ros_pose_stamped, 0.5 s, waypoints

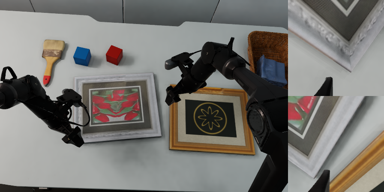R 357 -163 94, -12 26 -96, 57 -77 -28, 99. L 220 184 82, -28 -36 -89, -61 -65 45, 99. Camera 3 1 852, 42 -5 -91, 0 -100 6
right_pose: {position: {x: 0.3571, y: -0.1634, z: 0.0945}, orientation: {x: -0.942, y: -0.303, z: 0.017, w: 0.146}}
right_gripper: {position: 0.0992}
left_pose: {position: {x: 0.2197, y: 0.1845, z: 0.0817}, orientation: {x: 0.906, y: -0.353, z: -0.067, w: 0.223}}
left_gripper: {position: 0.0986}

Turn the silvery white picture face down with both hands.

right_pose: {position: {x: 0.2480, y: -0.0969, z: 0.0819}, orientation: {x: -0.876, y: -0.434, z: 0.130, w: 0.165}}
right_gripper: {position: 0.0998}
left_pose: {position: {x: 0.2168, y: 0.1839, z: 0.0831}, orientation: {x: 0.905, y: -0.354, z: -0.071, w: 0.227}}
left_gripper: {position: 0.0992}
